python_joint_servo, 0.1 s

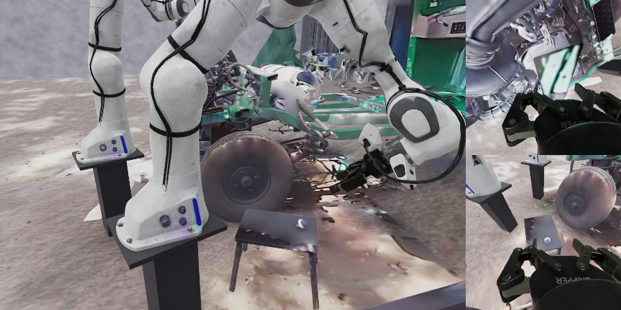R joints -10 43 -23 -104 37 92 8, 431 -435 378, -35 69 -63, 89 45 0, 88. L joints -7 10 44 -103 -13 111 -80, 514 624 670, 9 -5 -100, -86 -51 -5, 88. Camera -251 -892 761, 54 77 -35, 82 -57 0
right.servo_j([-0.177, 0.745, -0.408, -1.812, 0.651, 1.599, 0.145])
right.gripper.move(0.088)
left.servo_j([-0.123, 0.178, 0.774, -1.790, -0.229, 1.940, -1.404])
left.gripper.move(0.088)

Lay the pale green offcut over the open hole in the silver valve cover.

left.servo_j([-0.126, 0.174, 0.775, -1.789, -0.224, 1.937, -1.409])
